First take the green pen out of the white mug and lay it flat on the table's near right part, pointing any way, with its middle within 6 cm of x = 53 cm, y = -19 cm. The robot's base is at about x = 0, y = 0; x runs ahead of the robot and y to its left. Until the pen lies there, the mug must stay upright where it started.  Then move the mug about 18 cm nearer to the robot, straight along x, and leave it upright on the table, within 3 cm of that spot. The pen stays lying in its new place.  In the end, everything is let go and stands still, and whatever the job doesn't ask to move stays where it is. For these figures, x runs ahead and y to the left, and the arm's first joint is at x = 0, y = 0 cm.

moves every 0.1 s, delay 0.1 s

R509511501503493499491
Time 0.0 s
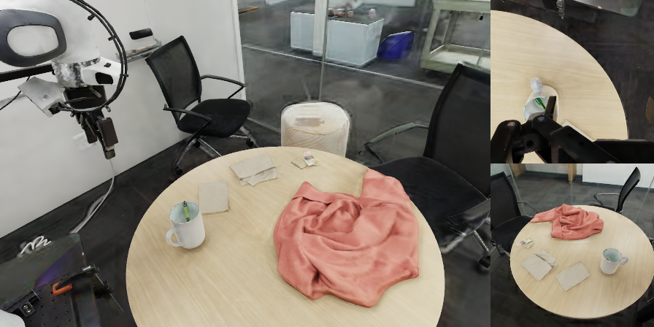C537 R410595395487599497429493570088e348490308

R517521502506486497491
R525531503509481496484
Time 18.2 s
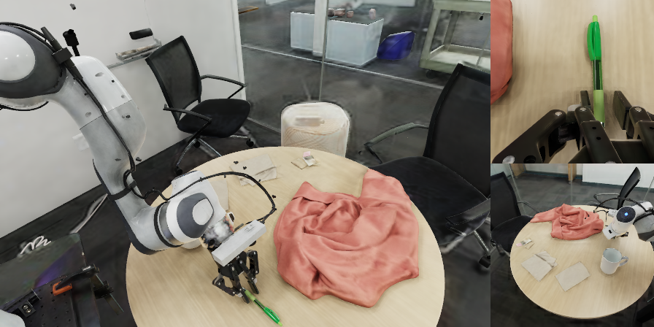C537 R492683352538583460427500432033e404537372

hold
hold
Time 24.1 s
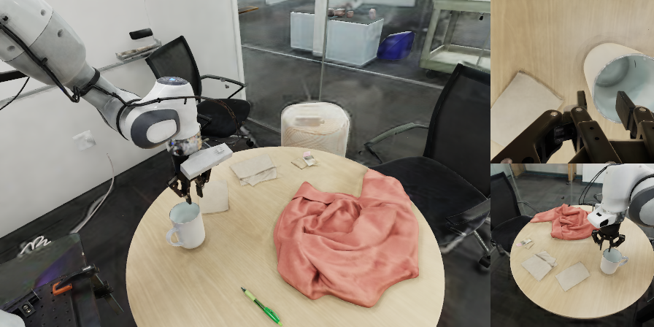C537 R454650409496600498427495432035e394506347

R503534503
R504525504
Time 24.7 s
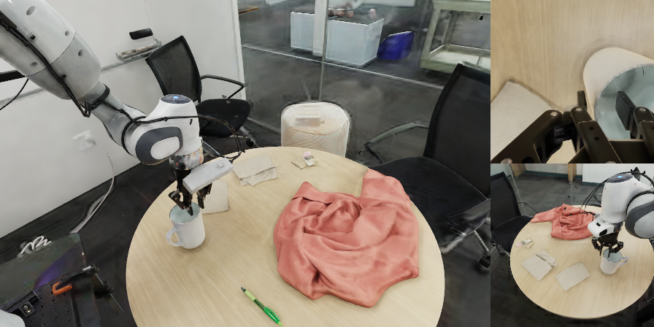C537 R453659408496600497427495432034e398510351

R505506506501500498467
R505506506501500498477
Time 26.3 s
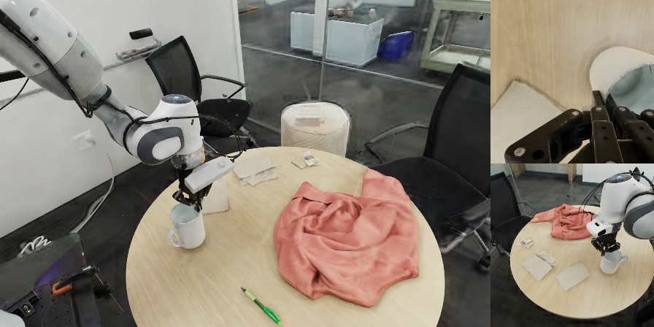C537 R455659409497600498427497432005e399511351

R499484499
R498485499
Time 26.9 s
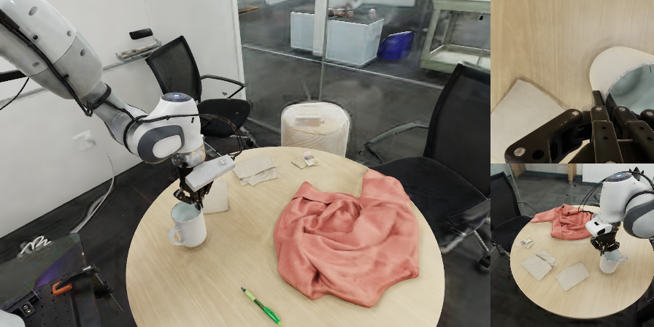C537 R455658410498600499427498432005e398510351

R496490496
R496495496
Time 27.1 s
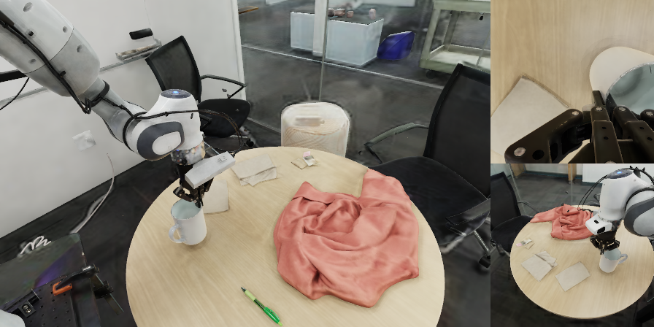C537 R456656410498600499427498432005e397509350

R496499496
R497502497
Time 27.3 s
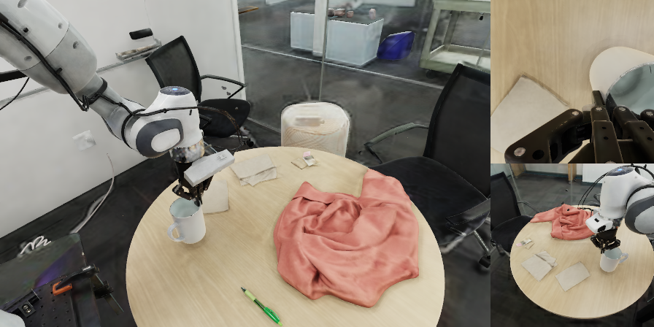C537 R455654410498600498427497432005e397509350

R498503498
hold
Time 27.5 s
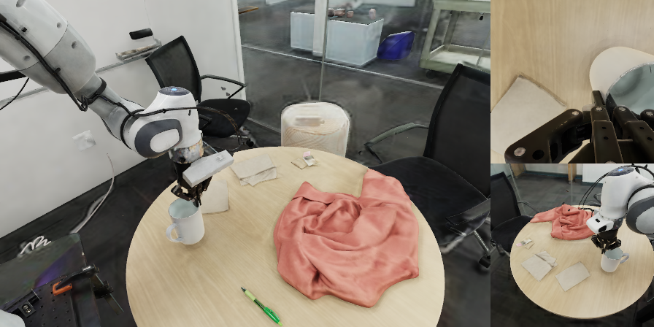C537 R454655409497600498427497432005e397508350

hold
R502500502
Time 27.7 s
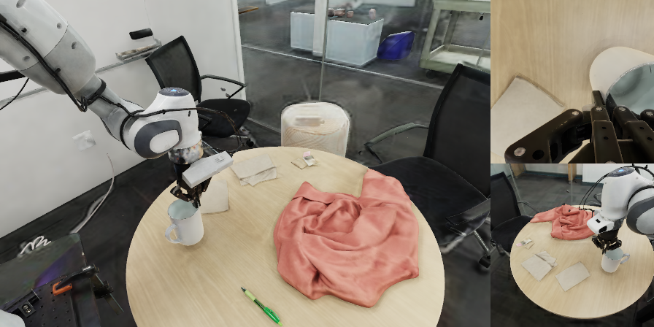C537 R454655409497600498427496432005e397508350

R502500502
R502500502
R502500502
R502500502
R502500502
R502500502
R502500501
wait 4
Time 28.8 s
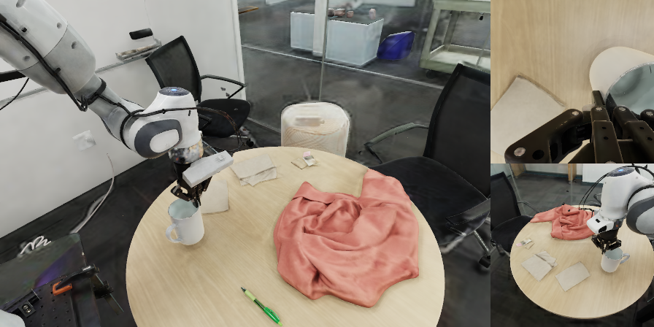C537 R454655409497600498427497432005e396508350

R490501493
R480501486
R468500477
R458498471
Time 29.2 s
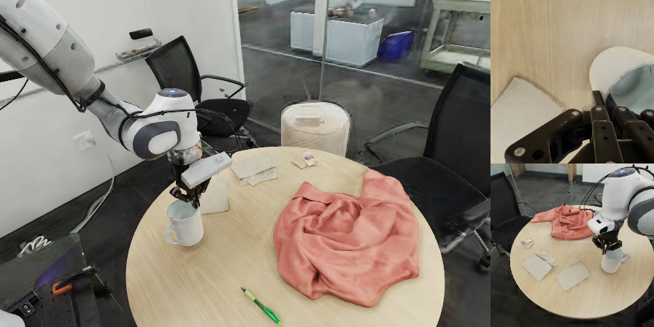C537 R453656408497600498427497432005e396508349

R457494470
R455491468
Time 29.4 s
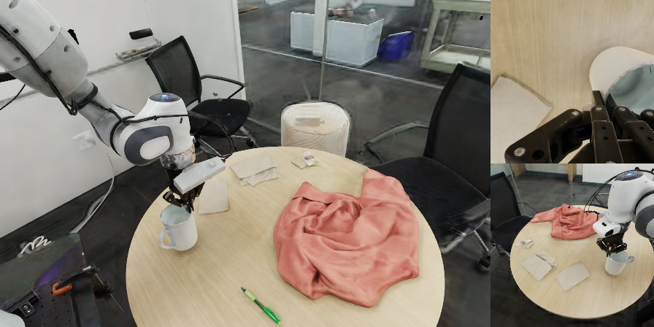C537 R448656405497600498427496432005e394506348

R455490467
R457490468
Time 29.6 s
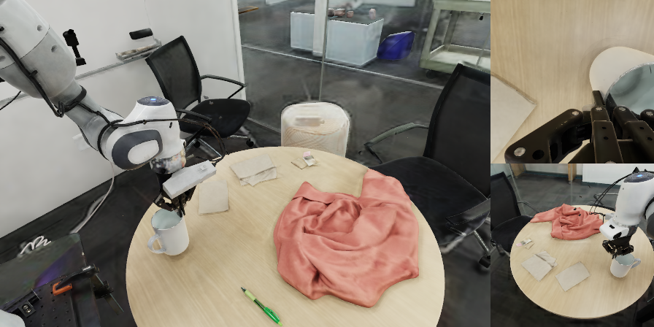C537 R442656401497600498427496432005e392504346

R457491468
R459492470
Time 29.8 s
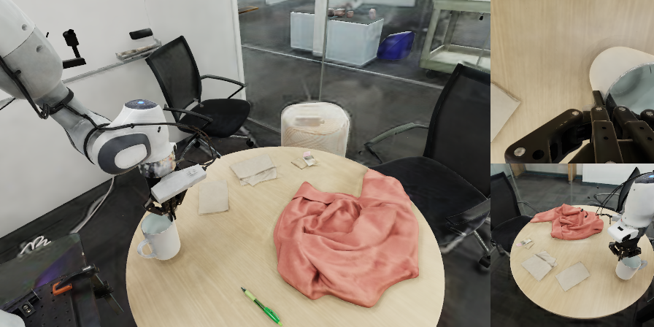C537 R436656397497600498427496432005e389501343

R463493473
R470494478
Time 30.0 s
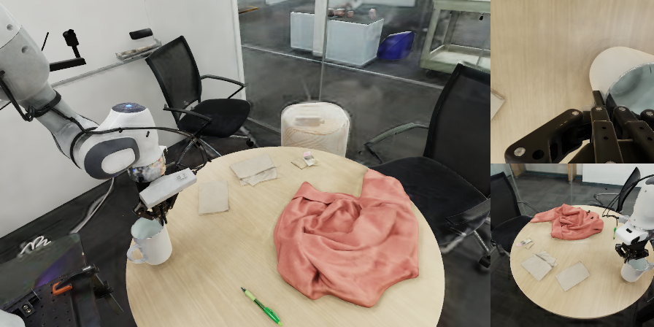C537 R431655393497600498427496432005e386499341

R476497483
R481501486
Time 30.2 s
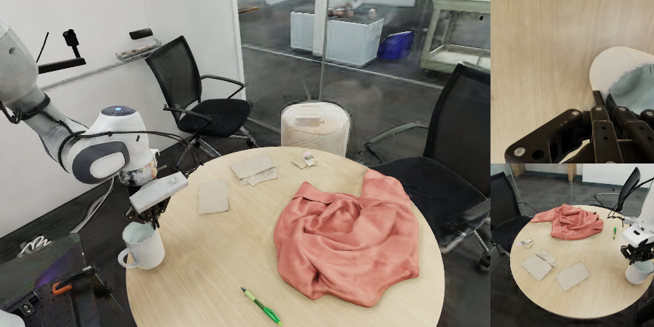C537 R427655390497600497427496432005e384498339

R485503489
R487504491
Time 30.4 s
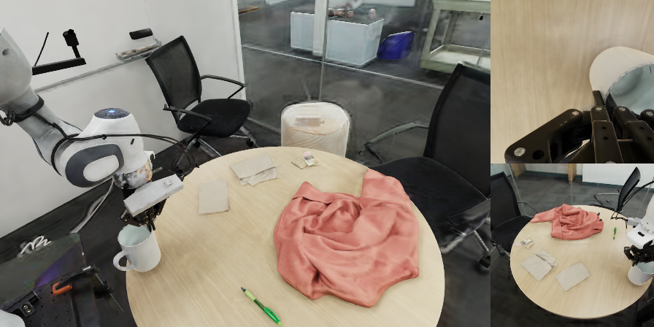C537 R424656389497600498427496432005e383497339

R489504492
R490503494
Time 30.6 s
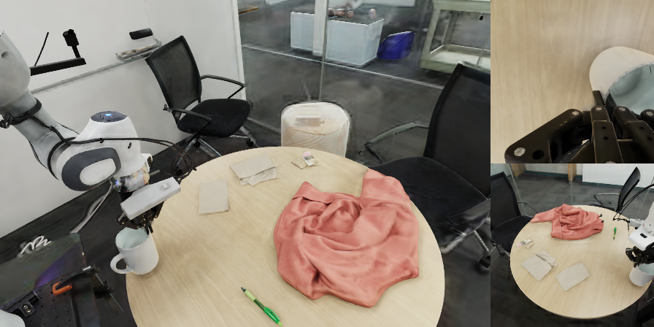C537 R423657387497600498427496432005e383497339

R492505495
R494507497
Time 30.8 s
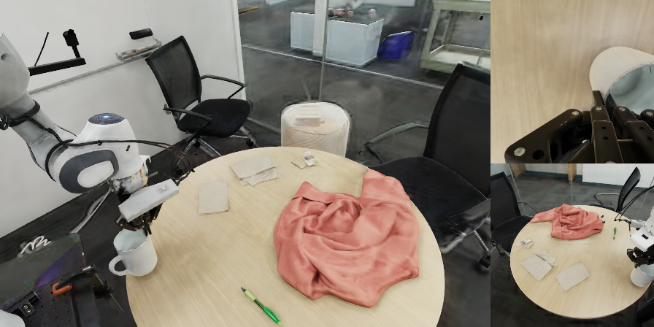C537 R422657387497600498427496432005e383497339

R495507498
R496506499
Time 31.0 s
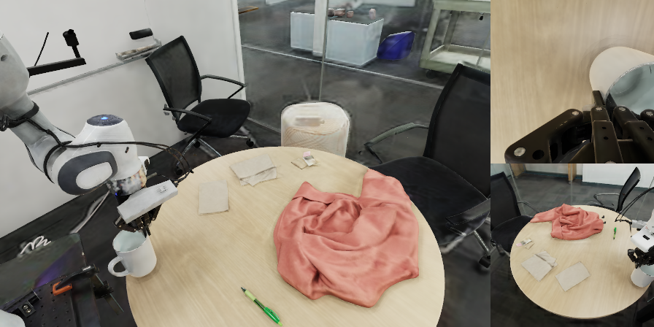C537 R422658386497600498427497432005e383497339

R497505499
R497504499
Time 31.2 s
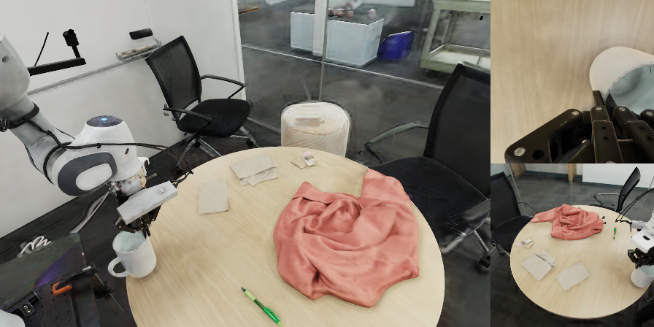C537 R421658386497600498427497432005e383498339

R497504500
R497503500
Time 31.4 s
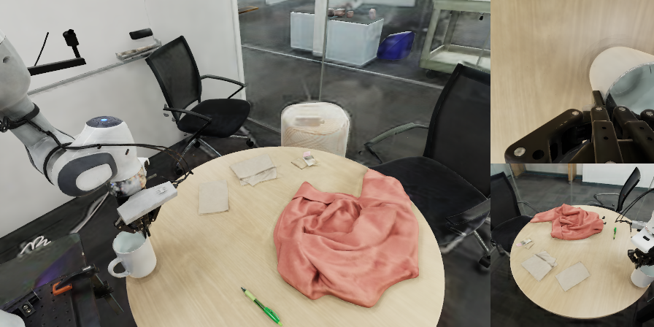C537 R421658386497600498427497432005e384498339

R498502500
hold
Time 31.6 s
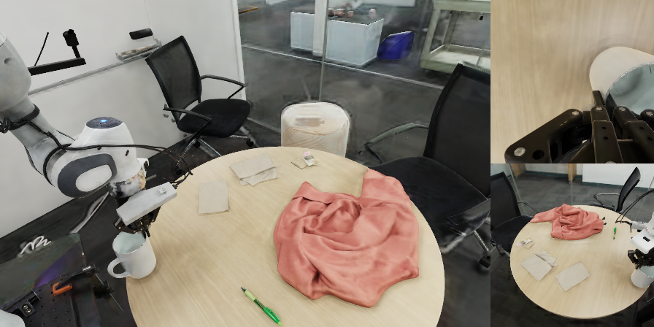C537 R421659386497600498427497432005e384498340

hold
hold
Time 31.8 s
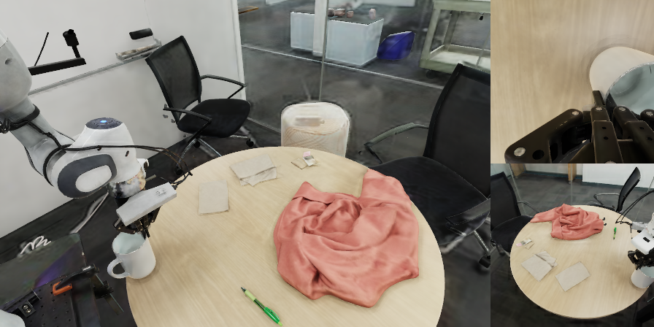C537 R421659386497600498427497432005e384498340

hold
R500500500500500500521
R500500500500500500521
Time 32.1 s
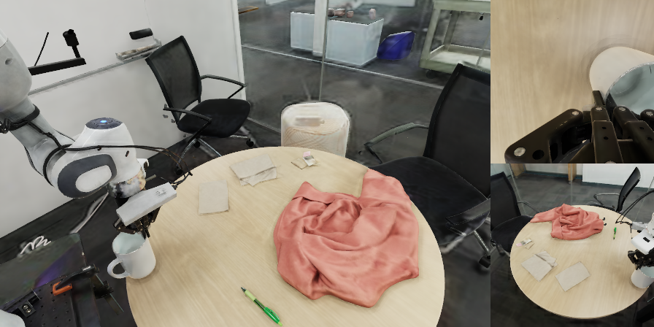C537 R421659386497600498427497432005e384498340

R500500500500500500520
R500500499500500500510
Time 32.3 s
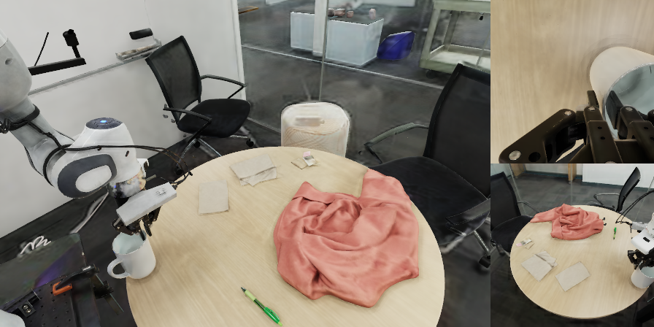C537 R421659386497600498427497432020e384498340

hold
hold
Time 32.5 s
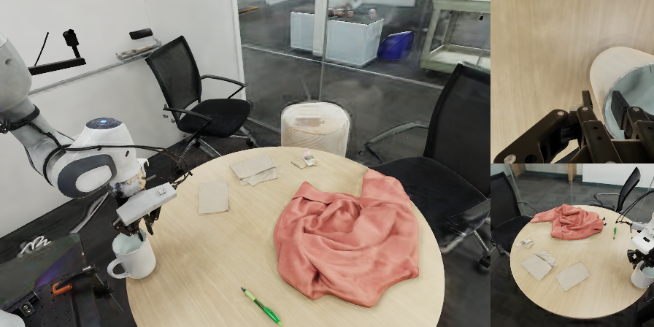C537 R421659386497600498427497432026e384498340

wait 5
R500490499500500500524
R500480499500500500524
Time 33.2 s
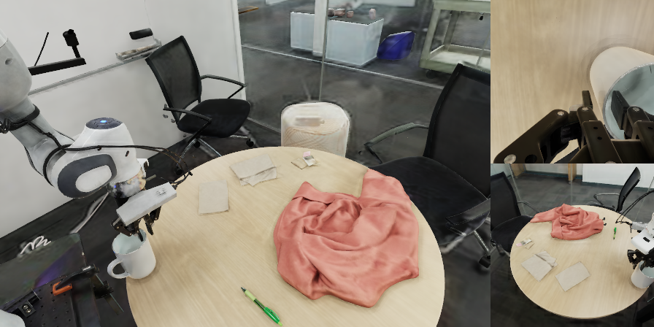C537 R421659386497600498427497432027e384498340

R500460499500500500540
R498444497499500501537
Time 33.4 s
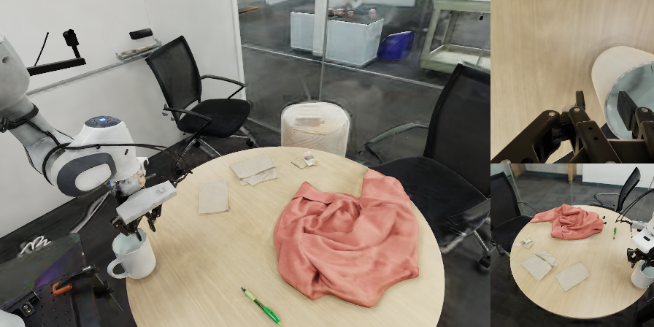C537 R421657387498600499427498432043e382497338

R497436496499500501540
R496435495500500501531
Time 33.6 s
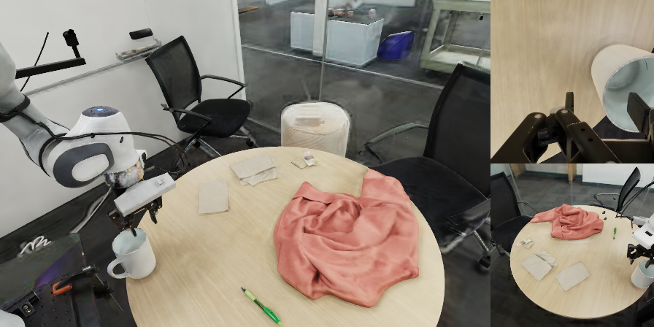C537 R422650387498600498427497432062e378494334

R495453494500501501521
R493473494500501502512
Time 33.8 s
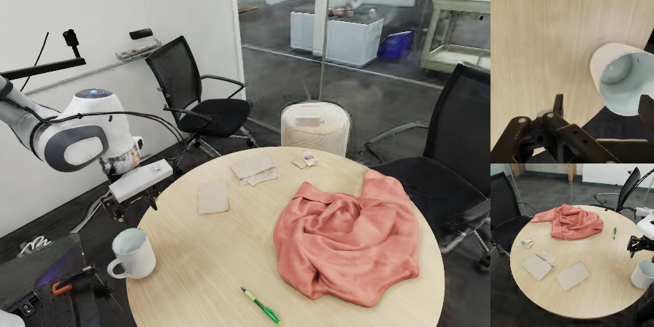C537 R423641387499600498427498431081e372492327

R493489494
R493498495
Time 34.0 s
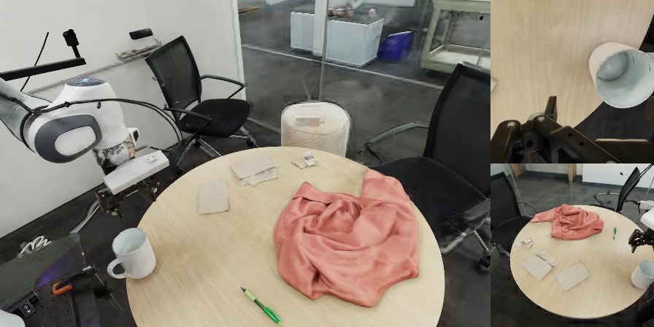C537 R422636387500600499427499432088e368490323

R494501497
R495501498
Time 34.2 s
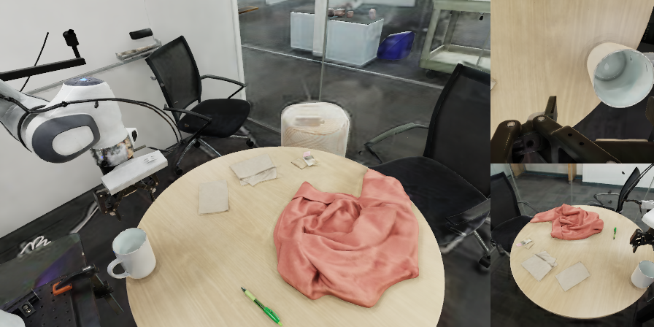C537 R422636386499600498427499432088e367490322

R497500499
hold
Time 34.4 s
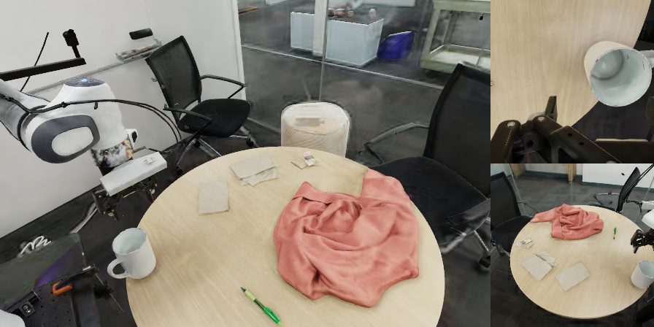C537 R421637386498600498426497433088e367490322

hold
R501498501
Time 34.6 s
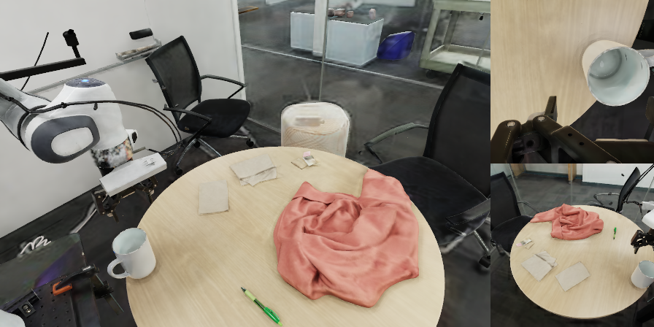C537 R420637386497600498426497433088e367490322

R502498502
R502498502
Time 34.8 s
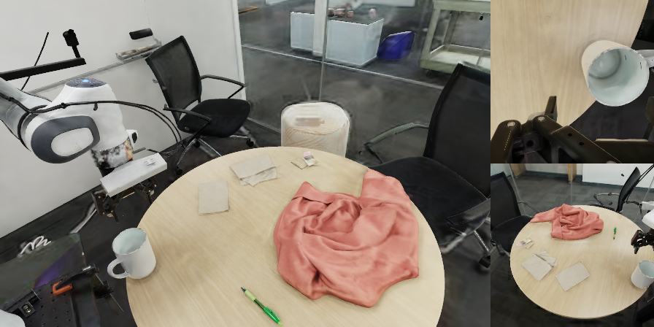C537 R420637386497600498427496432088e367490322

R501499502
hold
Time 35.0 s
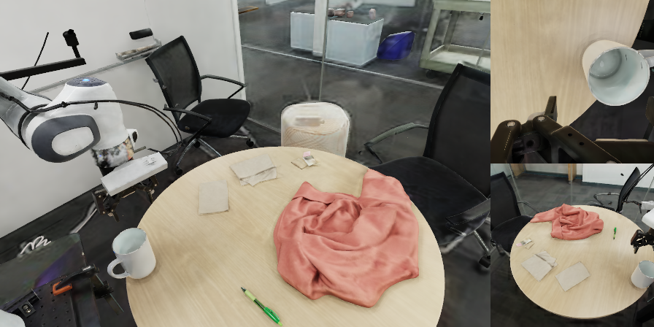C537 R421636386497600498427496432088e367490322

hold
hold
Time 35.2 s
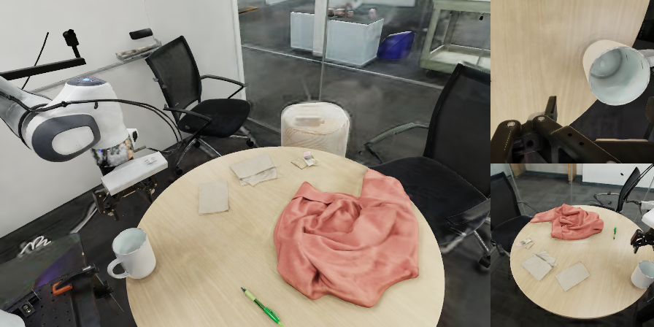C537 R421636386497600498427497432088e367490322

hold
hold
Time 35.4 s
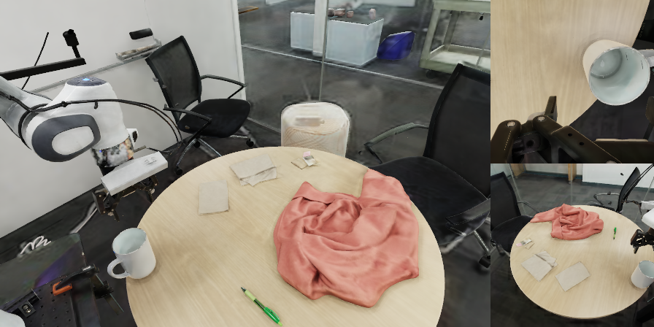C537 R421636386497600498427497432088e367490322

hold
hold
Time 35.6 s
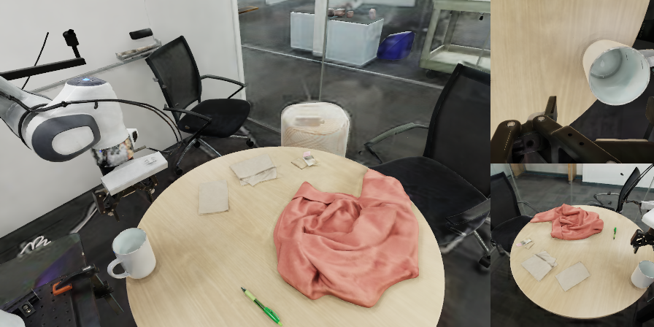C537 R421636386497600498427497432088e367490322

hold
hold
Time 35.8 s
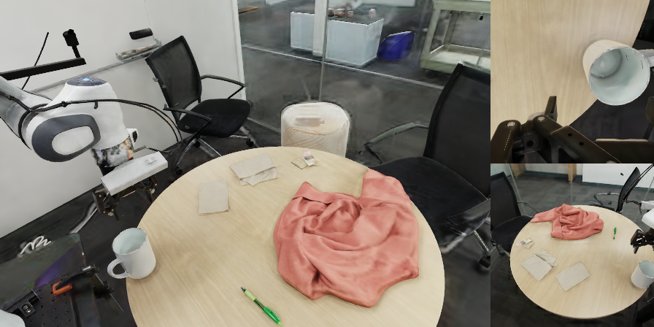C537 R421636386497600498427497432088e367490322

hold
hold
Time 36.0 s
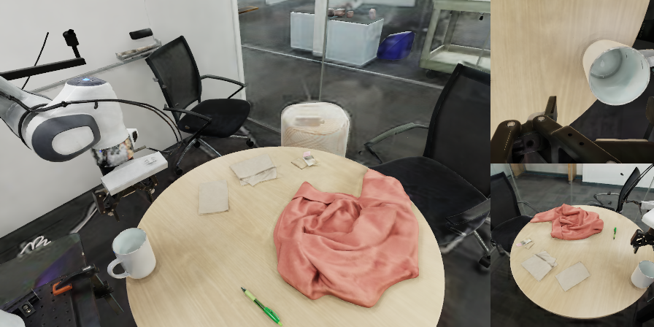C537 R421636386497600498427497432088e367490322

hold
hold
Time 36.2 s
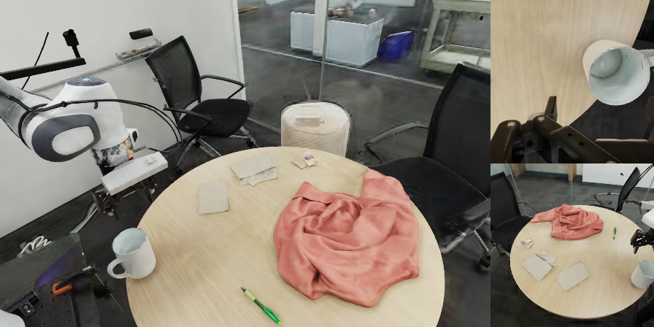C537 R421636386497600498427497432088e367490322

done
